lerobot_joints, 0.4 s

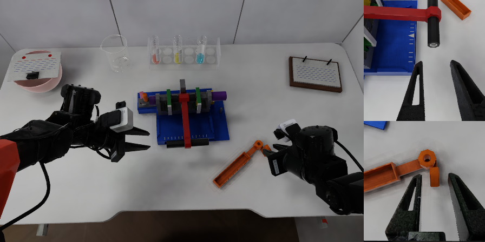R joints 15 92 -27 -19 7 -5, 311 -228 51, 61 26 -75, 39 -92 0, 27. L joints -16 106 -60 9 -55 51, 308 104 125, 7 -87 -48, -100 -8 0, 28. Camera 68 17 696, 46 -1 -89, -1 -100 0
{"right_j1.pos": 15.0, "right_j2.pos": 92.4, "right_j3.pos": -27.2, "right_j4.pos": -19.4, "right_j5.pos": 6.6, "right_j6.pos": -4.9, "right_grip.pos": 28, "left_j1.pos": -15.5, "left_j2.pos": 106.3, "left_j3.pos": -59.9, "left_j4.pos": 8.5, "left_j5.pos": -54.9, "left_j6.pos": 51.0, "left_grip.pos": 29}

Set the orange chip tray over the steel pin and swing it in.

{"right_j1.pos": 15.1, "right_j2.pos": 95.7, "right_j3.pos": -26.1, "right_j4.pos": -23.0, "right_j5.pos": 6.7, "right_j6.pos": -5.0, "right_grip.pos": 28, "left_j1.pos": -15.5, "left_j2.pos": 106.3, "left_j3.pos": -59.9, "left_j4.pos": 8.5, "left_j5.pos": -54.9, "left_j6.pos": 51.0, "left_grip.pos": 28}
